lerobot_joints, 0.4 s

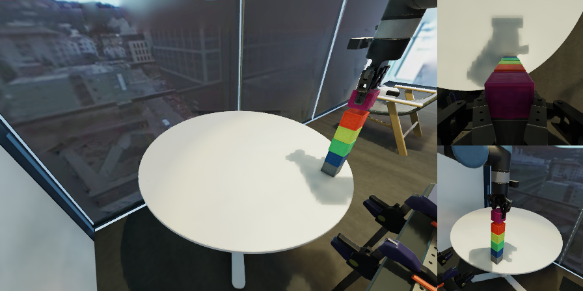R joints -218 -93 112 -110 -90 -38, 437 -170 317, 0 1 -100, 0 -100 -1, 42. Camera 275 490 505, 69 -45 -57, -57 -82 -4
{"j1.pos": -217.9, "j2.pos": -92.6, "j3.pos": 112.3, "j4.pos": -109.6, "j5.pos": -89.9, "j6.pos": -38.1, "grip.pos": 50}

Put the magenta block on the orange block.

{"j1.pos": -217.9, "j2.pos": -92.0, "j3.pos": 113.7, "j4.pos": -111.4, "j5.pos": -89.9, "j6.pos": -38.1, "grip.pos": 3}
